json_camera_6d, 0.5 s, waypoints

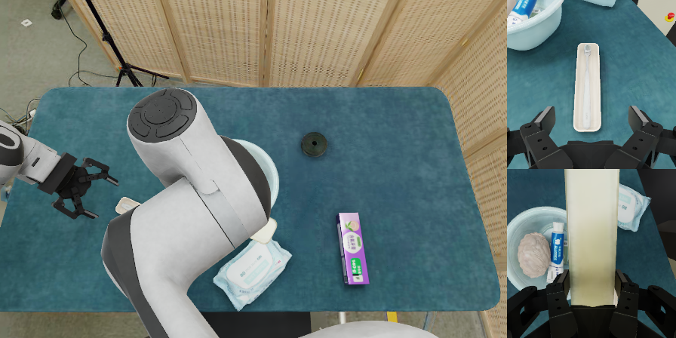R -85 68 593, 1 37 93, -43 84 -33, 50. L -382 79 772, 57 52 64, -41 85 -33, 85. Camera 856, 0 -36 -93
{"right": {"position": [-0.085, 0.068, 0.593], "rotation": [0.903, 0.394, -0.170, -0.429, 0.840, -0.333], "gripper": 0.050}, "left": {"position": [-0.382, 0.079, 0.772], "rotation": [0.715, 0.071, -0.696, -0.408, 0.850, -0.332], "gripper": 0.085}}

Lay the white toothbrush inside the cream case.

{"right": {"position": [-0.165, 0.064, 0.637], "rotation": [0.903, 0.399, -0.159, -0.429, 0.840, -0.331], "gripper": 0.011}, "left": {"position": [-0.430, 0.066, 0.827], "rotation": [0.426, -0.143, -0.893, -0.410, 0.850, -0.332], "gripper": 0.085}}
